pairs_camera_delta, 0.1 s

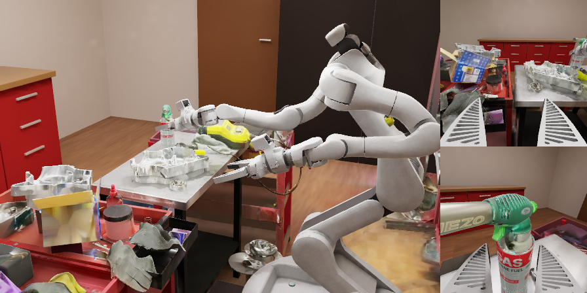R -253 -95 2216, -61 11 78, 75 -23 62, 98. L 12 93 1638, -86 23 45, 37 -33 87, 119. Camera 797, 0 -94 -34

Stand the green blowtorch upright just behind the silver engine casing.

R: position x=+3 y=+3 z=+3 rotation rx=-0.5 ry=+0.2 rz=-0.3 grip=+1
